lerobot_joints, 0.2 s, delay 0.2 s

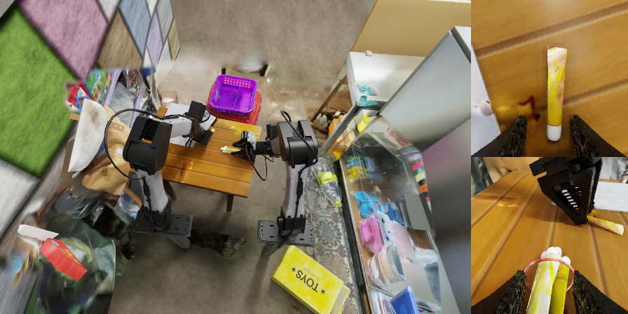R joints 10 125 50 20 -74 -53, 334 -10 14, 1 97 -25, 100 -1 -1, 41. L joints -13 107 59 -18 4 12, 387 124 5, 36 -17 -92, -44 -90 0, 40. Camera -189 -34 949, 46 1 -89, 8 -100 2
{"right_j1.pos": 9.8, "right_j2.pos": 124.9, "right_j3.pos": 50.3, "right_j4.pos": 19.7, "right_j5.pos": -73.5, "right_j6.pos": -53.4, "right_grip.pos": 43, "left_j1.pos": -13.0, "left_j2.pos": 107.5, "left_j3.pos": 58.6, "left_j4.pos": -17.7, "left_j5.pos": 4.2, "left_j6.pos": 11.5, "left_grip.pos": 43}

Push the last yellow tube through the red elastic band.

{"right_j1.pos": 9.8, "right_j2.pos": 124.9, "right_j3.pos": 50.3, "right_j4.pos": 19.7, "right_j5.pos": -73.5, "right_j6.pos": -53.4, "right_grip.pos": 36, "left_j1.pos": -13.0, "left_j2.pos": 107.5, "left_j3.pos": 58.6, "left_j4.pos": -17.7, "left_j5.pos": 4.2, "left_j6.pos": 11.8, "left_grip.pos": 2}
